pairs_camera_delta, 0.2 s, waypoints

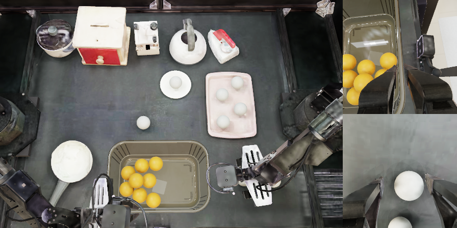R 198 188 831, -19 38 90, -15 -92 36, 56. L -87 231 704, 69 18 70, 1 96 -27, 7. Camera 867, 1 -35 -93

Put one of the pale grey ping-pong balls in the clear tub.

R: position x=+4 y=-3 z=+3 rotation rx=+0.3 ry=+0.6 rz=+0.4 grip=+1 | L: position x=+0 y=+0 z=+0 grip=-7
